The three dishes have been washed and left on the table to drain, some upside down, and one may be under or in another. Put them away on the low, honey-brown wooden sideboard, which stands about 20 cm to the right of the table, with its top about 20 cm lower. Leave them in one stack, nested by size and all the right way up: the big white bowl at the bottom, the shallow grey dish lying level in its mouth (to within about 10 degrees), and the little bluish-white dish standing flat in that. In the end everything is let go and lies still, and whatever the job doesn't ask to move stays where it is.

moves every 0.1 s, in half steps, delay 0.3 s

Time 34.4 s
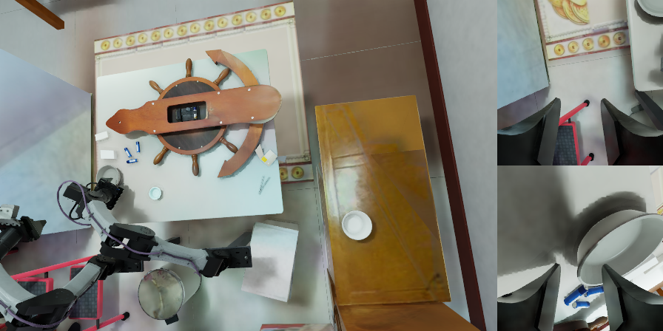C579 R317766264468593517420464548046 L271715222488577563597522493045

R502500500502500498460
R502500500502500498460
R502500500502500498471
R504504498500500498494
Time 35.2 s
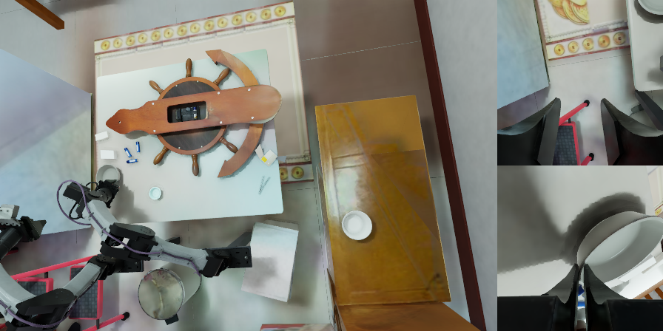C579 R316766264467593518420463548006 L271715222488577563597522493045

R504504496
R504504496
R504504496
R504504496
R504504496
R506504496
R506504496
R506504496
R506502496
R508502496
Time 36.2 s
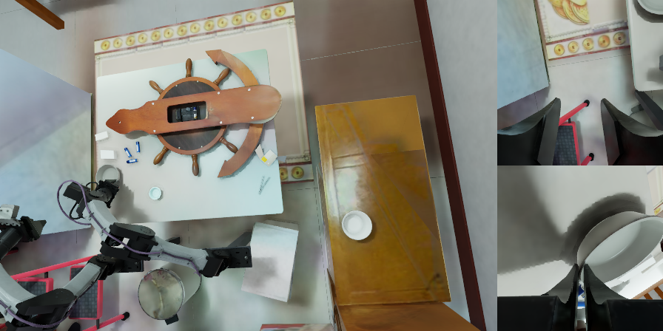C579 R316766265467593518421462548005 L271715222488577563597522493045

R506502496
R504500498
R504500498
R504500498
R504500498
R504500498
R504500498
R504500498
R502500498
R504500498
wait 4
R502470500
R500440502
R527400519500506498495
R546362537502512504495
R578358566507522512495
R599354591513528521495
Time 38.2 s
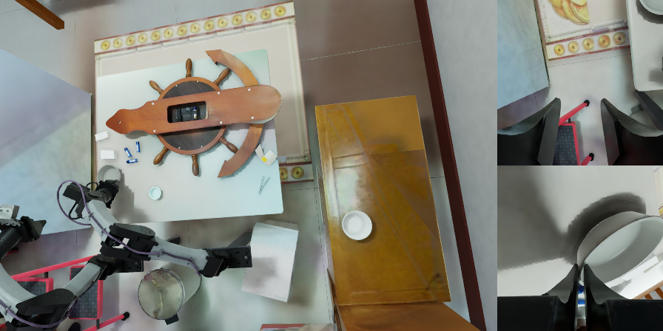C579 R319765264471594517419466548005 L271715222488577563597522493045

R617376594515532523496
R623406587515532521496
R620432571515532521496
R616440566519530521496
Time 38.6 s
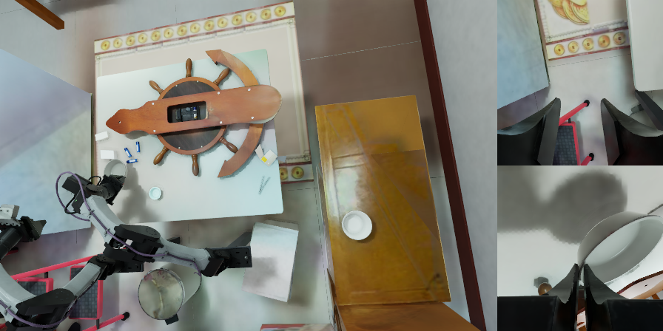C579 R337752269478596516423472557005 L271715222488577563597522493045

R614438564523532525496
R610434570530534526496
R612438574532536526496
R614444574534538526496
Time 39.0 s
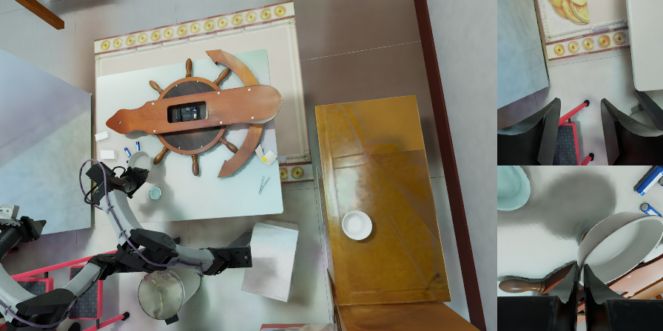C579 R366749273484597517433477570005 L271715222488577563597522493045

R618452573535540524496
R622454573535542522496
R624452575537544520496
R628452575541544518496
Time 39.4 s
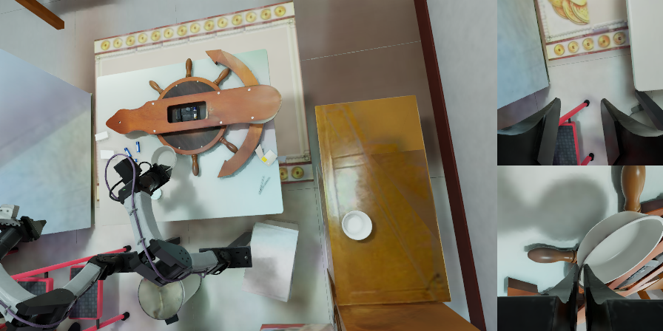C579 R392748276486596523449473582005 L271715222488577563597522493045

R632452571543546516496
R636452568543546514496
R640448568545548510496
R644446566546548507496
